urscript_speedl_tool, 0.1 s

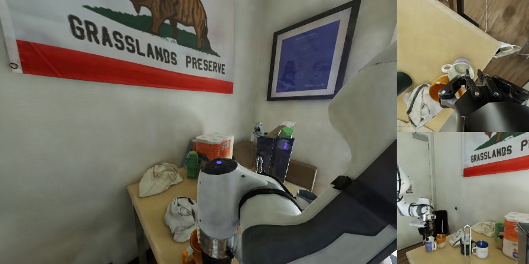R 50 455 226, 3 100 1, -38 2 -93, 31. Camera 544, 0 21 98, 100 -1 0

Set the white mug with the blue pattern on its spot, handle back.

speedl(in_tool([-0.002, -0.002, 0.014, 0.00, 0.00, 0.00]), a=5)
rq_move(164)
